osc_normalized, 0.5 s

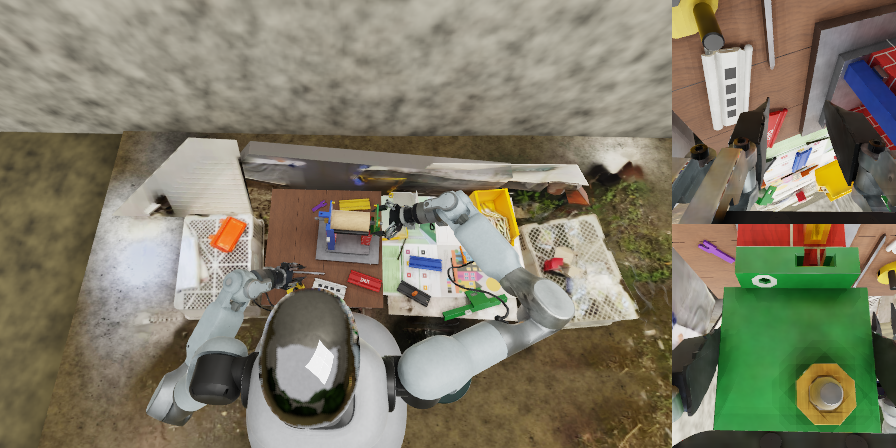R 462 -145 210, 4 77 -64, -100 7 2, 82. L 299 93 112, 29 -55 -78, 92 -6 39, 34. Camera 63 -34 1337, 33 1 -94, 3 -100 0

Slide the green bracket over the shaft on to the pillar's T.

[0.000, 0.013, 0.000, 0.083, -0.004, 0.009, -0.47, 0.000, 0.000, 0.000, 0.000, 0.000, 0.000, 0.23]
